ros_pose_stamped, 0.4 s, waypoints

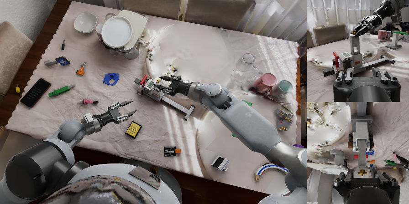R 474 158 173, 7 87 -50, -100 8 0, 42. L 331 216 111, 82 -50 -28, -52 -85 -2, 49. Camera 100 -12 1011, 31 16 -94, 46 -89 0
right_pose: {position: {x: 0.4740, y: 0.1577, z: 0.1732}, orientation: {x: -0.586, y: 0.636, z: 0.341, w: 0.369}}
right_gripper: {position: 0.0419}
left_pose: {position: {x: 0.3311, y: 0.2160, z: 0.1110}, orientation: {x: 0.769, y: -0.224, z: 0.579, w: 0.153}}
left_gripper: {position: 0.0486}

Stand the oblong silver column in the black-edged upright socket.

right_pose: {position: {x: 0.4742, y: 0.1579, z: 0.1635}, orientation: {x: -0.586, y: 0.637, z: 0.340, w: 0.368}}
right_gripper: {position: 0.0000}
left_pose: {position: {x: 0.3312, y: 0.2161, z: 0.1112}, orientation: {x: 0.768, y: -0.224, z: 0.580, w: 0.153}}
left_gripper: {position: 0.0493}
